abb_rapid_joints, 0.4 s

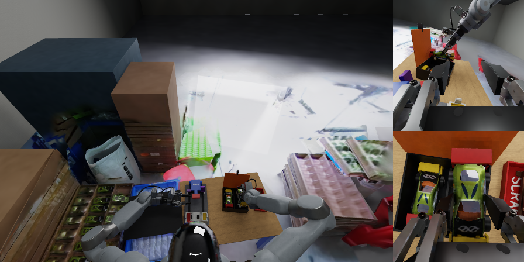R joints 47 36 -121 102 124 -8 28, 520 -336 179, 47 -3 -88, 4 -100 5, 46. L joints 22 -39 38 -80 -69 -13 63, 430 46 301, 1 -100 -2, -97 -1 25, 52. Camera -68 -8 1436, 71 1 -71, 1 -100 0
T_ROB_R: MoveAbsJ [47.0,36.0,-120.5,102.1,124.4,-7.9,27.7], vmax, fine, tool0;
T_ROB_R: g_MoveTo 45.7;
T_ROB_L: MoveAbsJ [21.6,-38.6,38.5,-80.0,-69.3,-12.7,62.8], vmax, fine, tool0;
T_ROB_L: g_MoveTo 51.7;

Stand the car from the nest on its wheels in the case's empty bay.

T_ROB_R: MoveAbsJ [42.4,34.8,-116.7,101.4,127.7,-2.4,30.8], vmax, fine, tool0;
T_ROB_R: g_MoveTo 34.9;
T_ROB_L: g_MoveTo 52.3;
